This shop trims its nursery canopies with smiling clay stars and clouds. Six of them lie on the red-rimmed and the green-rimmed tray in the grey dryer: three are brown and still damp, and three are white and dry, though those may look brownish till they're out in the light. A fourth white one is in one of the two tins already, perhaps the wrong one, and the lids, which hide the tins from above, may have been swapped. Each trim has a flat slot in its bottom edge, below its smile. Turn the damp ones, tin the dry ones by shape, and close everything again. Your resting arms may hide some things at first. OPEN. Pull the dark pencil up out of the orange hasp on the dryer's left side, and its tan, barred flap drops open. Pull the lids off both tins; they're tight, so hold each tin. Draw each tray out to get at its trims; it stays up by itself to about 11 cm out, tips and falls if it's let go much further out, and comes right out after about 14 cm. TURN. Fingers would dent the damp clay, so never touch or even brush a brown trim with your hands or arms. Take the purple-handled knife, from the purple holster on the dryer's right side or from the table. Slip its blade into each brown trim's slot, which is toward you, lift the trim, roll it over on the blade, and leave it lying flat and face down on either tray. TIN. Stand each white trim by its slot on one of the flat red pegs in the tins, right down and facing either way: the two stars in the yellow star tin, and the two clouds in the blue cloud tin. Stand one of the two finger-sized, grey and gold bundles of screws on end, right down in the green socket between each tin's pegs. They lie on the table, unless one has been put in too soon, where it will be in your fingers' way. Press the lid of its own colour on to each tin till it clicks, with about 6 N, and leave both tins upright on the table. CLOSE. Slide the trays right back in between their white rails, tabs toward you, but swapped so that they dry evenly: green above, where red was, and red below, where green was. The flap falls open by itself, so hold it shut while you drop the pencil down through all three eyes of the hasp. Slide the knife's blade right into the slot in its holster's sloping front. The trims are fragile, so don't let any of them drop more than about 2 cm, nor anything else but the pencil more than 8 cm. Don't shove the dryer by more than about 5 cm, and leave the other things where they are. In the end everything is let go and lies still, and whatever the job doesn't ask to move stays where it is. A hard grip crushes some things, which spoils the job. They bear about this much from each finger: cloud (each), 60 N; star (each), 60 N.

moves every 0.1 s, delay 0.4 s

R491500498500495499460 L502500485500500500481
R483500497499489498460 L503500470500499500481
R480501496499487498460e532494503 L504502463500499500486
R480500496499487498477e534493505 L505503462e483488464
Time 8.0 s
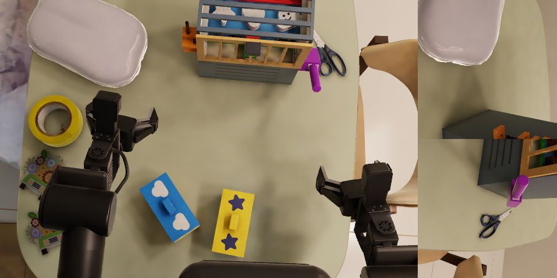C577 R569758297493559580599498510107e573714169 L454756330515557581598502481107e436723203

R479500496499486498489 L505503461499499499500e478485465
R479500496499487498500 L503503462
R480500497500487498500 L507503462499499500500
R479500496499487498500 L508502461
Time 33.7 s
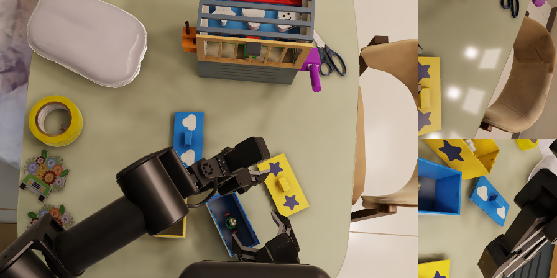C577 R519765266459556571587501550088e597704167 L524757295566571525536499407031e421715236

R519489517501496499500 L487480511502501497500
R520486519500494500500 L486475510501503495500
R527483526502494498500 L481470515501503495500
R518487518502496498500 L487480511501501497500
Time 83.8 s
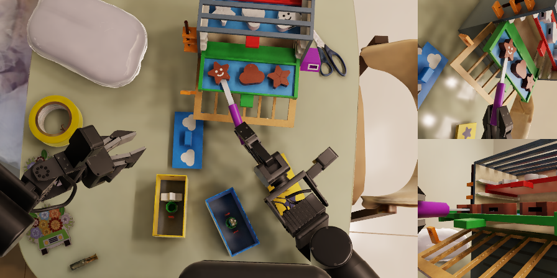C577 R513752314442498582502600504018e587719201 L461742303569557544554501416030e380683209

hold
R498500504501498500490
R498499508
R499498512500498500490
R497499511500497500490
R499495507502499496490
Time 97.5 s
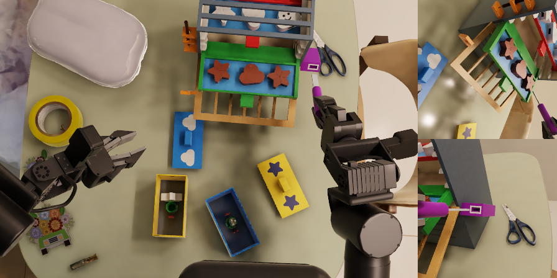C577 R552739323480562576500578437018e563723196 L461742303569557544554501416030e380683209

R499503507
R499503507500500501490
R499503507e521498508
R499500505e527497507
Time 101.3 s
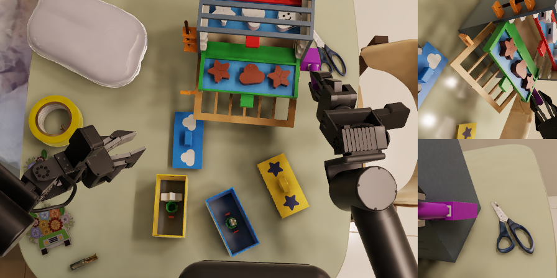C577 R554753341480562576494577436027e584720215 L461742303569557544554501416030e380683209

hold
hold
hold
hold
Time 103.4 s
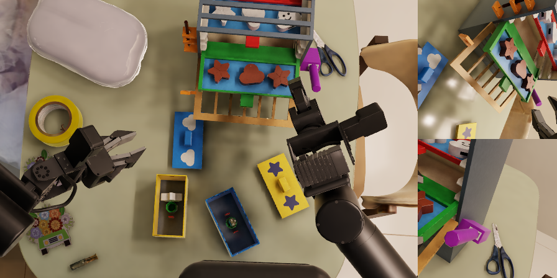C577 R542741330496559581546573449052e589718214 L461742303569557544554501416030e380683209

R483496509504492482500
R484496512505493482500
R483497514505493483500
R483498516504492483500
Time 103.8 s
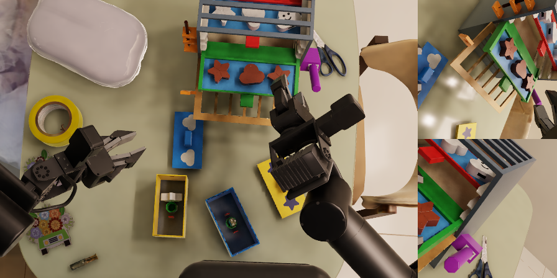C577 R536739332502554584568560459052e588718219 L461742303569557544554501416030e380683209

R484497517504492482500
R485496519504493482500
R484497519504493482500
R484497519505493482500
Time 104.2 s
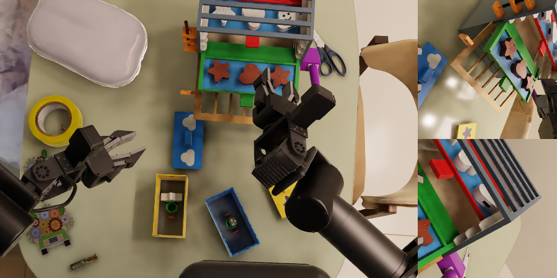C577 R530738336507548588585542470052e586716227 L461742303569557544554501416030e380683209

R483498518505492483500e489494519
R485500522504493485500
R489502525503495487500
R495504527502497493500
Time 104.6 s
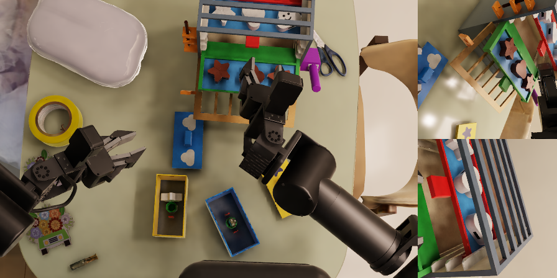C577 R524738344509541591596520481052e583714236 L461742303569557544554501416030e380683209

R499506527
R501504517500500500460
R500500507500501500460
R499498501500500500460
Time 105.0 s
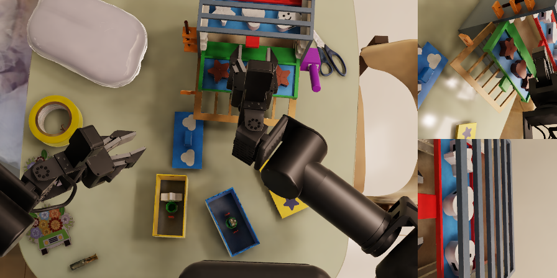C577 R520739353509534593600501490052e579711243 L461742303569557544554501416030e380683209

R500499500500500500474
R500499500500500500473
R500499500500500500473
R499499487
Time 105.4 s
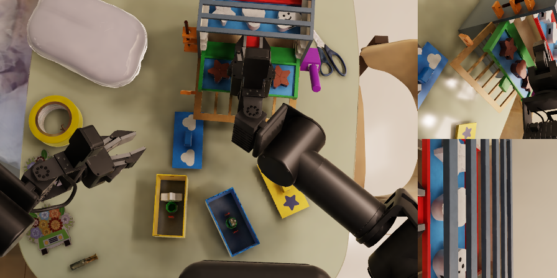C577 R520740358509534594600500491028e576710246 L461742303569557544554501416030e380683209

R497499473
R496501466
R496501465
R496501465
R496501465
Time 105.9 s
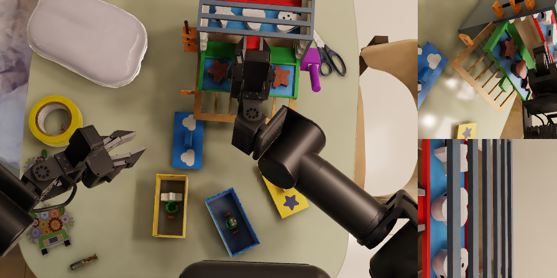C577 R519740355509534593600500490028e577710245 L461742303569557544554501416030e380683209

R496501466
R496500465
R497500475
R498501486
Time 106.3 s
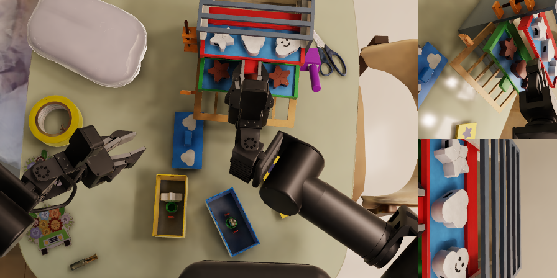C577 R518740342509534593600500490028e582713238 L461742303569557544554501416030e380683209

R499503495503500500490
R499506497506500500490
R499505498504500500523
R499502499501500500523
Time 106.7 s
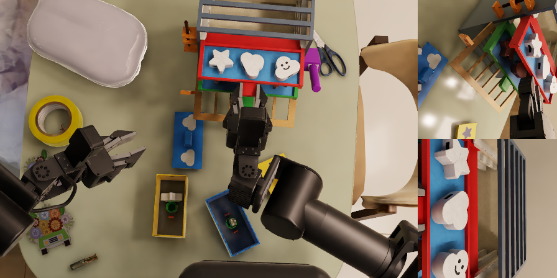C577 R517740331509534593600500491028e585715232 L461742303569557544554501416030e380683209

R499501499500500500520
R499501499500500500506
hold
hold
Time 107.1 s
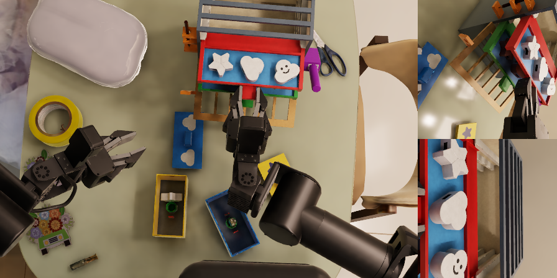C577 R517741330509529595600500491037e584715231 L461742303569557544554501416030e380683209

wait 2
R500497486500499500500
R500493472499498500500
R509496472497491499500
R518499479496485498500e544486482
R528501485496484496500e550478483
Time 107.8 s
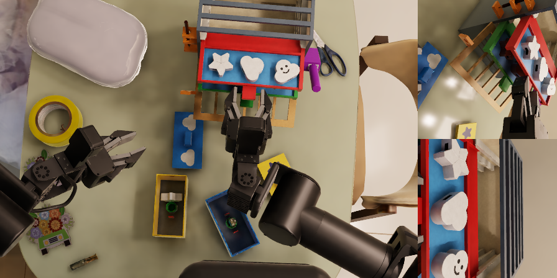C577 R517741329509529595600500490049e586715230 L461742303569557544554501416030e380683209

R528501485495484497500
R529500487495484497500
R529499487496484497500
R529498488496484497500
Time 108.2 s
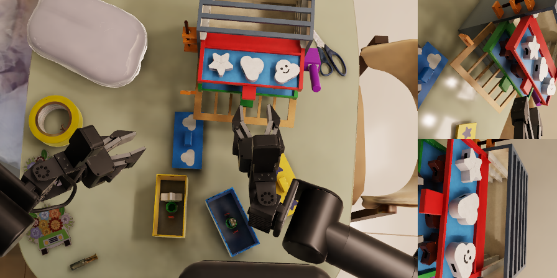C577 R521740319495533594600498506049e598711225 L461742303569557544554501416030e380683209

R529499488496484497500
R529498488496484497500
R529499488496484497500
R529499488496484497500
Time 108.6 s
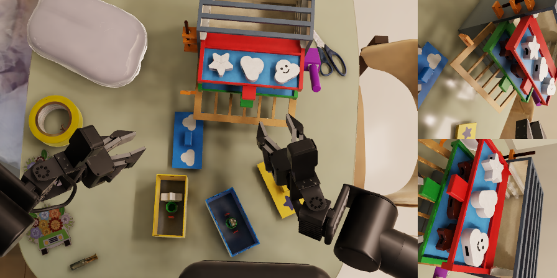C577 R531742313474541587595497530049e616698220 L461742303569557544554501416030e380683209

R529499488496484497500
R528500490496486497500
R525500493497488497500
R519499495498490498500
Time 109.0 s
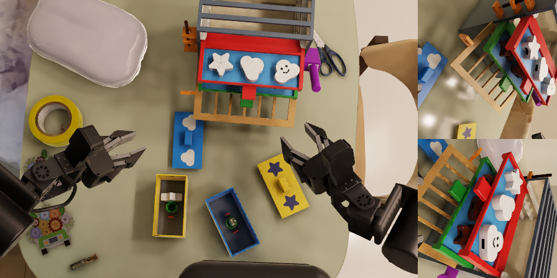C577 R540742307455548575585497553049e628683216 L461742303569557544554501416030e380683209

R512498499499495498500
R510498499499496499500
R509498497499495499500
R511499499499496498500
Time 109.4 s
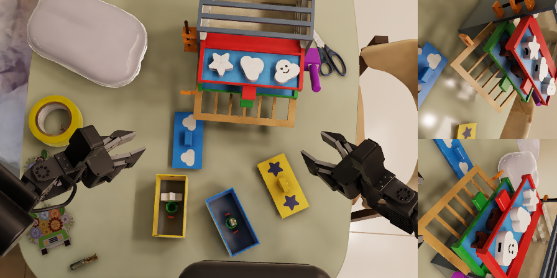C577 R549743302442553561572499570049e633671213 L461742303569557544554501416030e380683209

R508499499500496499500
R508499499500496499500
R509500498499496499500
R509499498499496499500
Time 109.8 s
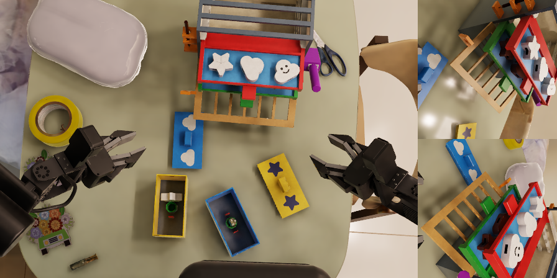C577 R553743300438555556567499575049e634668212 L461742303569557544554501416030e380683209

R506498500
R503498502
R501498502
R501498502
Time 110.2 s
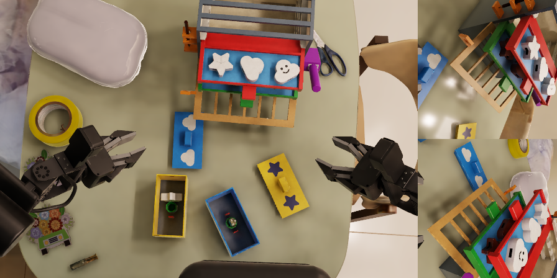C577 R555744298435557551562500579049e635666212 L461742303569557544554501416030e380683209

R501498502
R500498502
hold
hold
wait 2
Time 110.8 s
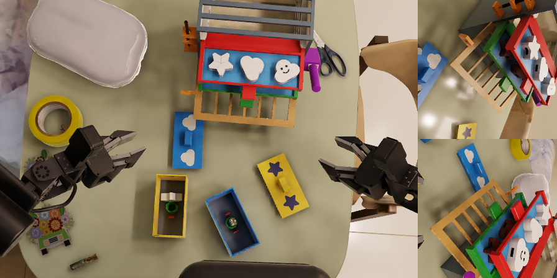C577 R557743298435557550561500579049e635665211 L461742303569557544554501416030e380683209

L504483484499500502531
L509467468498500504531
L515459459497501506521
L516461459495500507506
L523470482495500508500
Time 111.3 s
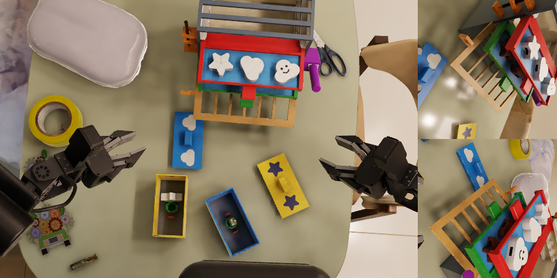C577 R557743299435557550561499579049e635665211 L461741302569557545554500416034e380681208

L529481505495500510500
L527485517497502512500
L524490526496499513500e533551575
L532489533496499514500e552565589
